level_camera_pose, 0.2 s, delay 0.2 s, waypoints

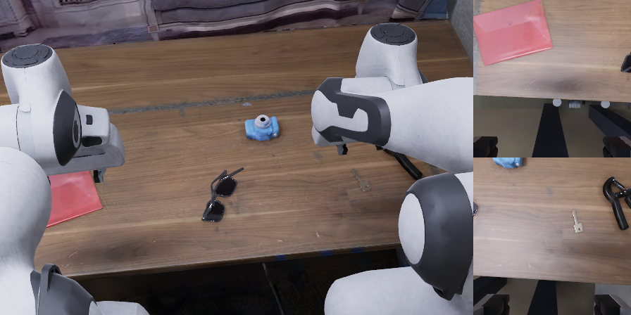R 240 890 751, -1 100 3, 99 0 17, 62. L -289 852 642, 1 100 -2, 99 -1 16, 78. Camera 1148, 0 78 63, 100 0 0
R560722438499600503599500517062 L428713411501600498599499516078

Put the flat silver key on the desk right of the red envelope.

R572757458500600500596500529037
